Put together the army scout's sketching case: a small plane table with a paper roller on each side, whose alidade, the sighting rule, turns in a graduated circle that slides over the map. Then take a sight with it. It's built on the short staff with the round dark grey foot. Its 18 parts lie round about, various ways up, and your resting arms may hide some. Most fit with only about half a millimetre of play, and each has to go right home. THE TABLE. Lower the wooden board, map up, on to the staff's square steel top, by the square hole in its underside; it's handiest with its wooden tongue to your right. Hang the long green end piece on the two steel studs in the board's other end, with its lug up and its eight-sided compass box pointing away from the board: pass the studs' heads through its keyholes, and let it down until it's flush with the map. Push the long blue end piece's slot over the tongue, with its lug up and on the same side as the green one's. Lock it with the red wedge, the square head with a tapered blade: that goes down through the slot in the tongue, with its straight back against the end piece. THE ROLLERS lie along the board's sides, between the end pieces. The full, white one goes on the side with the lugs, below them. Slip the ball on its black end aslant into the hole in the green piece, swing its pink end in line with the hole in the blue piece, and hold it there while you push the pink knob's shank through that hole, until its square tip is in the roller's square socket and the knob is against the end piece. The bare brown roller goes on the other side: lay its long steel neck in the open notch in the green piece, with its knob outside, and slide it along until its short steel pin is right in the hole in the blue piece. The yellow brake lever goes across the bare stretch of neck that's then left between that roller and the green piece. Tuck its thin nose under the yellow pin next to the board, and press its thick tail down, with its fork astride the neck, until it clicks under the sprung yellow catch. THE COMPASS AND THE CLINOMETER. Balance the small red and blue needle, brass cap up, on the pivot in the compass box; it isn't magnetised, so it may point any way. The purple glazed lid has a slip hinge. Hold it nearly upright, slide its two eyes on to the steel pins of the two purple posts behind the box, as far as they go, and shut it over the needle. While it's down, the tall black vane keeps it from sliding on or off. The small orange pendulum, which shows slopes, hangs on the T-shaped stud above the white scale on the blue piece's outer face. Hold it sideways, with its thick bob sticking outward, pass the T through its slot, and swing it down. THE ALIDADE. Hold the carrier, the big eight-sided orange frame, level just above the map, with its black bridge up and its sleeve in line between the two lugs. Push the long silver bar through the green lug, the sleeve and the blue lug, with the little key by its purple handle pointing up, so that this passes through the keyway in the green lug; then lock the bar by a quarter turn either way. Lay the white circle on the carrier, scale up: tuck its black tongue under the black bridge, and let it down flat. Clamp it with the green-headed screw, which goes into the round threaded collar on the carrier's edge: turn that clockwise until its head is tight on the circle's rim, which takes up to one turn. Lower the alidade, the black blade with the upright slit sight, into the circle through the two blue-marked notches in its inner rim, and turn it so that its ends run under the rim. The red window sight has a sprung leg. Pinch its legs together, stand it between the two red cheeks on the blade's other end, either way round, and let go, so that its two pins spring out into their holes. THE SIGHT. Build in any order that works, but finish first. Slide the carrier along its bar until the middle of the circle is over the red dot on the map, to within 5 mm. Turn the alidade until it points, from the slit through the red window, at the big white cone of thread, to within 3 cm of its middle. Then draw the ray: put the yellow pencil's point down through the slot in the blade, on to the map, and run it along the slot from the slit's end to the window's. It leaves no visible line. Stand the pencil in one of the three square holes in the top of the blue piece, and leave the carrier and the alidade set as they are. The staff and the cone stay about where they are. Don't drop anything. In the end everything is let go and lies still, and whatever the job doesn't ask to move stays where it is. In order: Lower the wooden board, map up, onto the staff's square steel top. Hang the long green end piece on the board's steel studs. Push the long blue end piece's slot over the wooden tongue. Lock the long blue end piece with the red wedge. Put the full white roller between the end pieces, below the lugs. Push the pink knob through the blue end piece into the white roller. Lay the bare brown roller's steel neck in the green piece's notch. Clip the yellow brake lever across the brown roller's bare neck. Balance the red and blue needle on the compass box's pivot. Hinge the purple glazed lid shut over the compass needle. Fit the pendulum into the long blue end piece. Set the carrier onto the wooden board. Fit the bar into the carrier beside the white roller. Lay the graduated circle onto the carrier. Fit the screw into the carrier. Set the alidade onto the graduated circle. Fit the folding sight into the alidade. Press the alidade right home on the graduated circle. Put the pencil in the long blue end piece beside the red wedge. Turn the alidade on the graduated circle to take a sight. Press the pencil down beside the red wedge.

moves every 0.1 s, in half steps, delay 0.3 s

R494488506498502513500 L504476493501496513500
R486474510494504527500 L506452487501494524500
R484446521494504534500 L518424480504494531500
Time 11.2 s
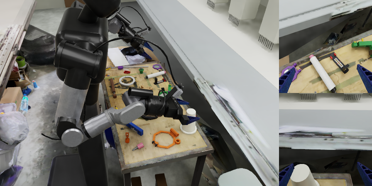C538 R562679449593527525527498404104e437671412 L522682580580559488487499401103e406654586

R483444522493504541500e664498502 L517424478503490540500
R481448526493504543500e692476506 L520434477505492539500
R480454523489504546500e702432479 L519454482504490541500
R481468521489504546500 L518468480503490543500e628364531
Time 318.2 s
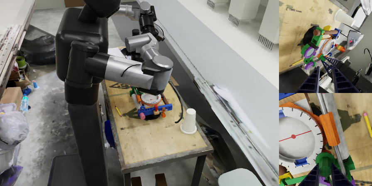C538 R502693503502600501400502502020e518622435 L520669561520556420557427463023e445622612

hold
R500500500500500500515
R500500500500500500515
R500500500500500500512
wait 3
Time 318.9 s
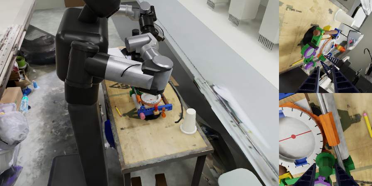C538 R502693503502600501400502502033e518622435 L520669561520556420557427463023e445622612

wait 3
R500492500
R500482500
R500466500
R500456500
R502454501e507452500
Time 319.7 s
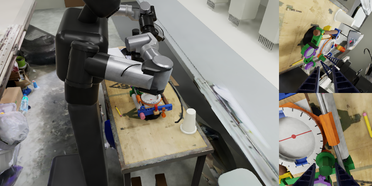C538 R502691503501600500400501502033e519620436 L520669561520556420557427463023e445622612

R502456501e507446500
R503476499
R500494500
hold
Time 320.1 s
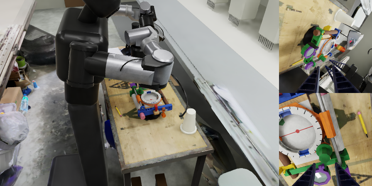C538 R502684503501600500400501502033e519616436 L520669561520556420557427463023e445622612

hold
hold
R510488478507502504500 L503518499512502503513
R521476454512504508500 L506534502524504504513
R529468433516508513500 L507546500534508503507
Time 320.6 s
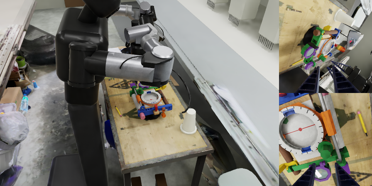C538 R502682503502600501400502502033e519612434 L520669561520556420557427463023e445622612

R531464423519508515500 L509558501540510505500
R537460417522510514500 L509560497542512506500
R536460419521510516500 L509560497542512506500
R539460418521510516500 L510560495540512505500
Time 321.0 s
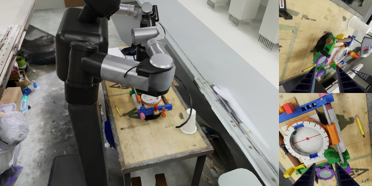C538 R508675490494599512400493506033e515611413 L522680562515575435558440444035e450620612

R542460417522512514500 L509560497540510505500
R543460416521512516500 L508560495542510506500
R543460416521512516500 L508560495541512507500
R544460414519514515500 L508556495539512506500
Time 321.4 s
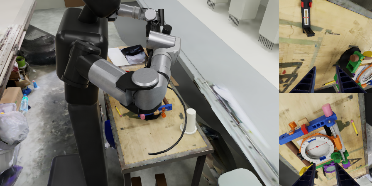C538 R515667473483595528402480508033e502608390 L524693563508592461555463425035e460622609

R544460414519512515500 L508554498539510506500
R542462417519512515500e476502482 L506542499530508505500
R540464421519512515500 L506532499521506504500
R532470440514508512500 L502516504511502502500e513518484
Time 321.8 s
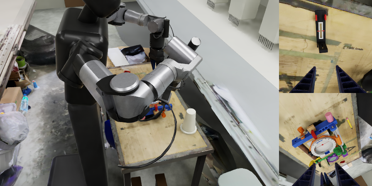C538 R522658455475587543406468510033e492604380 L526706563502600490550491414035e470626603

R526478453511508509500 L498506499
R514488478507504504500
R507496493
hold
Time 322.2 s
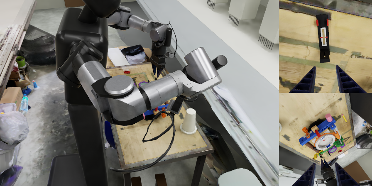C538 R528652443470580552409459511033e489605378 L527710563500600499548499412035e476630598

hold
L499522502
L500544500
L496546499
L497536501
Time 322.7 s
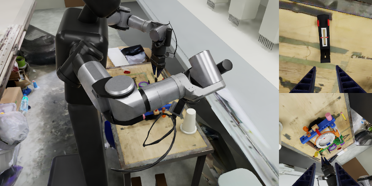C538 R529651441470579554410458512033e490605378 L527711563500600499548499412035e475631598

L500528500
L498526499
L500514500
L499504502
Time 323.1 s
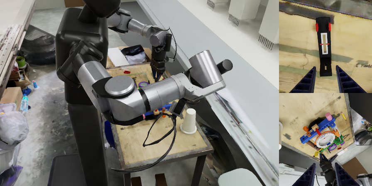C538 R529651441470579554410458512033e490605378 L527719563500600499548499412035e475634597

hold
hold
L500500500500500500464
L500500500500500500464
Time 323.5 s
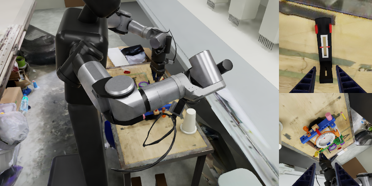C538 R529651441470579554410458512033e490605378 L527721563500600499548500412035e475635596

L500500500500500500480
L500500500500500500482
L500500500500500500482
L500500500500500500482
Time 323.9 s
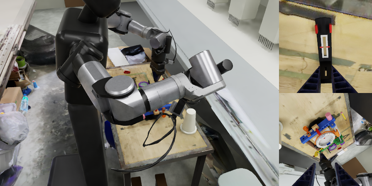C538 R529651441470579554410458512033e490605378 L527721563500600499548500412018e475635596

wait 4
L501470498
L499438497500502500490
L501410477498520499490
L495400456496536499490
L494398443493544500490
L491402441494548501490
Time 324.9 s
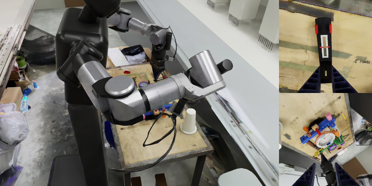C538 R529651441470579554410458512033e490605378 L526711562498600499543500410018e477631597

L488410430493556500490
L488418420490564501490
L484432415489568502490e546458466
L484442411489572502490e549456458
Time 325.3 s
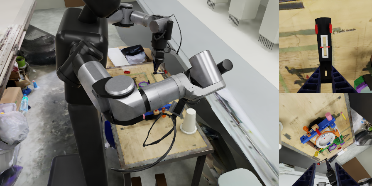C538 R529651441470579554410458512033e490605378 L524693551496600495514496401018e481624596

L483454413492572502490
L482460414492570502490
L482474414491572503490
L483484413491572503490e543476430
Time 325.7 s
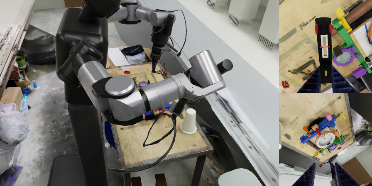C538 R529651441470579554410458512033e490605378 L520678530490599490457487411018e492617586

L480514413491570503490e537482429
L484538415492568502490
L483554434495554504490
L491556449496542502490
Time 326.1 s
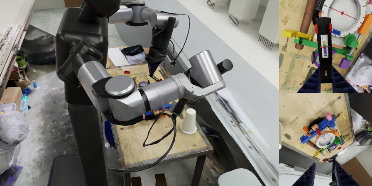C538 R529651441470579554410458512033e490605378 L516676514483598490421480442018e500616574

L495550475497520501490e506502476
L495544492e502494497
L503522507
L501506503
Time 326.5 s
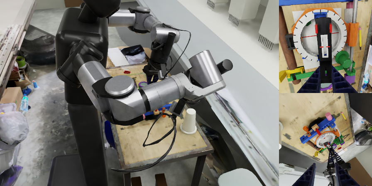C538 R529651441470579554410458512033e490605378 L514686501478597493406477476018e504619562

hold
hold
L502498501502502501490
L502498504504502501490
